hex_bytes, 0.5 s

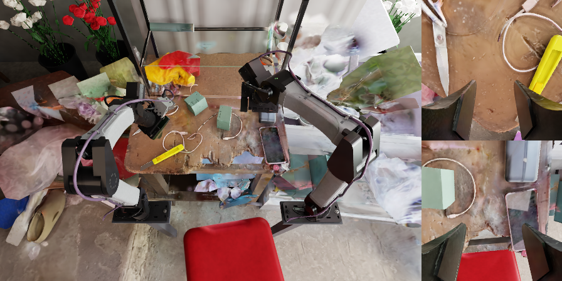R 158 680 501, 8 83 55, 100 -3 -9, 74. L -237 776 468, 29 89 34, 70 5 -71, 49. Camera 855, -2 88 48, 100 2 0

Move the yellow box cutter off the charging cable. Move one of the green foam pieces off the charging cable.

78A5549407D287884B286687A2A8026FA8AD93D6DD
